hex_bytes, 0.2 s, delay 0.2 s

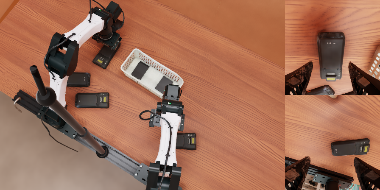R 97 1258 252, 0 100 0, 99 0 -14, 81. L -152 1329 638, 2 100 2, 86 0 -51, 72. Camera 1394, 0 96 28, 100 0 0

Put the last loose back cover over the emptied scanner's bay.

8008008008008008002787DA8038417FD7D18003F8
